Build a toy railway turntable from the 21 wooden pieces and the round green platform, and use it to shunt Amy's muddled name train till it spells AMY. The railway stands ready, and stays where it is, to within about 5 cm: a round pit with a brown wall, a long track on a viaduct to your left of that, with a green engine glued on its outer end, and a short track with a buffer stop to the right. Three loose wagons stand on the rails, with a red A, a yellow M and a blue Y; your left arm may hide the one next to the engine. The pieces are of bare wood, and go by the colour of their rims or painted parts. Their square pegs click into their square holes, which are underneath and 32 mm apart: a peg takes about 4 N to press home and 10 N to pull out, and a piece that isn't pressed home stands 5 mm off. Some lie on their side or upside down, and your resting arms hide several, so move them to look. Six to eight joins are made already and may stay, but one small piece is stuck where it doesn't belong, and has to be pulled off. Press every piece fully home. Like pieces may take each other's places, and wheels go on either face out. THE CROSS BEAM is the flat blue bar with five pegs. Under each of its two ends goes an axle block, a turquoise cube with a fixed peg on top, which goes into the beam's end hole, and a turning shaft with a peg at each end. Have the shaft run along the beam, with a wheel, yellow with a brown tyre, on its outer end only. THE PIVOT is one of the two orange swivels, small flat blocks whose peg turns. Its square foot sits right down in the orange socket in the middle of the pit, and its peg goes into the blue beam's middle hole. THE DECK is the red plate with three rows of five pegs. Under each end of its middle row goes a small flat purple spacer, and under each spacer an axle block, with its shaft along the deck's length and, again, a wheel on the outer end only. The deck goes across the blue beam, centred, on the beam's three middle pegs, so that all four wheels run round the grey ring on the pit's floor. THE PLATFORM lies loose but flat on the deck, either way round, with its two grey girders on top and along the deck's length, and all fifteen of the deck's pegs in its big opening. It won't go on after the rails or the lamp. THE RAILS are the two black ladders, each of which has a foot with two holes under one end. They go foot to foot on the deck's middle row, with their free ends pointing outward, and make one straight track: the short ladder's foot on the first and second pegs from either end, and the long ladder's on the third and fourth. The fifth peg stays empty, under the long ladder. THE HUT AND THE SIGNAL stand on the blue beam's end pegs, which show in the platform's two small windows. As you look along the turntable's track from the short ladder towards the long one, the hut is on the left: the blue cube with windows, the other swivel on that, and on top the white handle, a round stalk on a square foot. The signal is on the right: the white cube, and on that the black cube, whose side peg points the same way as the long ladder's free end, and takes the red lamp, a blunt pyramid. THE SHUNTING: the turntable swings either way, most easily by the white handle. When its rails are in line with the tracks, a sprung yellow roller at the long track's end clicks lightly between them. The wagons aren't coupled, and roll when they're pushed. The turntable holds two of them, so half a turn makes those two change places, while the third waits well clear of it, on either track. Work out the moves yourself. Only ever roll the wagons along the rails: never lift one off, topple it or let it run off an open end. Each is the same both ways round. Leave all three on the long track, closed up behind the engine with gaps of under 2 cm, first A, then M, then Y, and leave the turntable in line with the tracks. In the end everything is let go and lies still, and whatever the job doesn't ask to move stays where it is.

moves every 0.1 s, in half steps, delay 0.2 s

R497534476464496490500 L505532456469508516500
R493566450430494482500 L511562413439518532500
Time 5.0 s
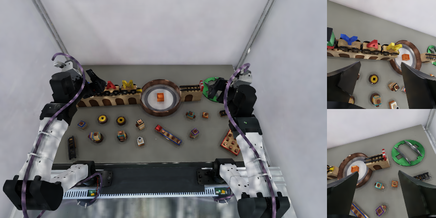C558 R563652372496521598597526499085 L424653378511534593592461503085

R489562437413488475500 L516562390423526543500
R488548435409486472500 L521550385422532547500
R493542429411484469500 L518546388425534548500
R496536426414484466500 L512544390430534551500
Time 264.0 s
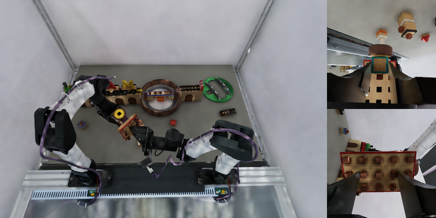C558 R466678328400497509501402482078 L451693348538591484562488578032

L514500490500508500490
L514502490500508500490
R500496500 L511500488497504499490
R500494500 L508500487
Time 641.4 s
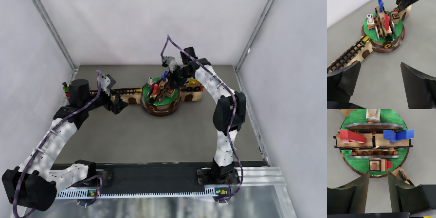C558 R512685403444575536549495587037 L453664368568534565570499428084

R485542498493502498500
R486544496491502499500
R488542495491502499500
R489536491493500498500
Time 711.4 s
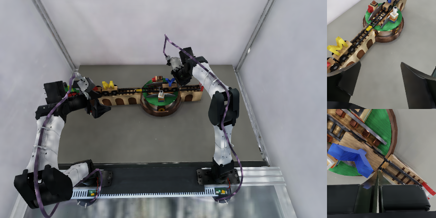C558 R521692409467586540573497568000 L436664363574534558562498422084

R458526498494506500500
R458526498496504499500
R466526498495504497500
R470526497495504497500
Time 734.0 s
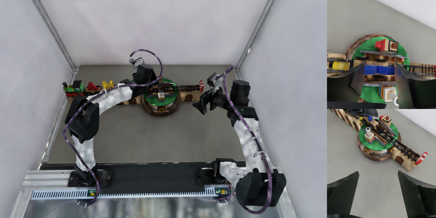C558 R542665367432534565569498573083 L480687413511550586590458513055

L417498490503504503500
L417500490501502502500
L420500491501498502500
L428500491
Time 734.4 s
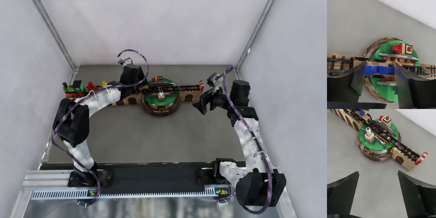C558 R542665367432534565569498573083 L466687412511550586590459513055

L434502491503498503500
L445502490503498503500
L453502491
L467502494501500502500
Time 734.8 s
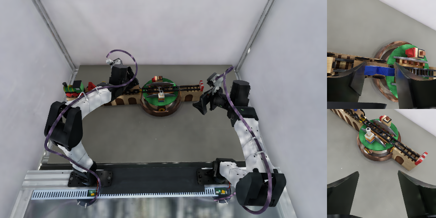C558 R542665367432534565569498573083 L455687411508551586590459516055

L475502493
L484502495
L487504493501500502500
L491504492
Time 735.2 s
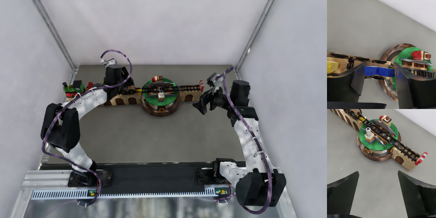C558 R542665367432534565569498573083 L450686411507551586589459517055

L496504493
L495506491499500503510
L493508490499500503510
L495496478497500503507
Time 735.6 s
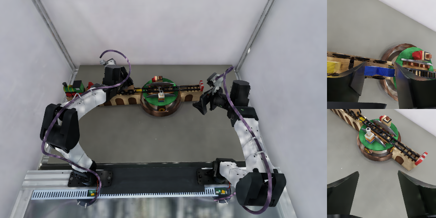C558 R542665367432534565569498573083 L449687411507551586589459518058

L499486465495500504500
L500470452495500504500
L501462443495500504500
L497462438494500506500
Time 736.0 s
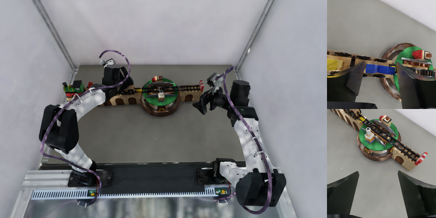C558 R542665367432534565569498573083 L449684409506551586589459518065

L498470434492500509500
L481462420490504522500
L465452406489506533500
L435424399493512552516
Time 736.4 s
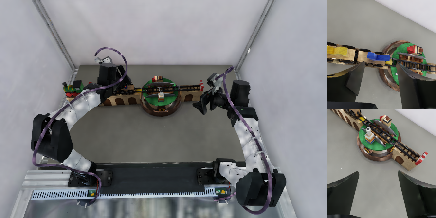C558 R542665367432534565569498573083 L448675401506550586590460517065

L414398399500516567516
L406416408506514567516
L404454413507510563500
L430500438500506546500
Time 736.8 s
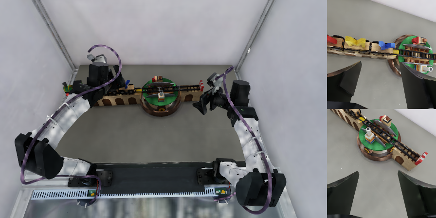C558 R542665367432534565569498573083 L439659388501547588597479510081

L454532466491502532500
L479540492488500521500
L489544499486500515500
L492540500487498512500
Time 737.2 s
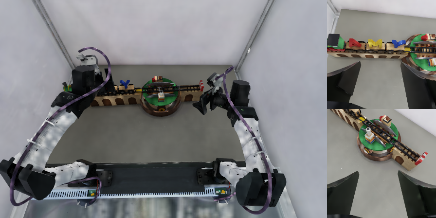C558 R542665367432534565569498573083 L431654380497542591600493506084

L492538500488498510500
L494532500490498507500
L495520497493498504500
L497504499
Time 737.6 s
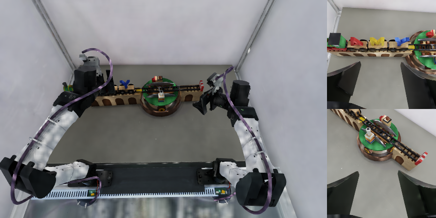C558 R542665367432534565569498573083 L431658381495546589600498506084

hold
L500496500
L503496501
L503496501
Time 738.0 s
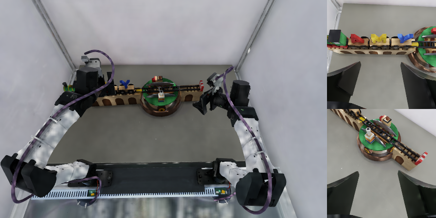C558 R542665367432534565569498573083 L430659380494548588600499507084

L503496501
L503496501
L503496501
L503496501
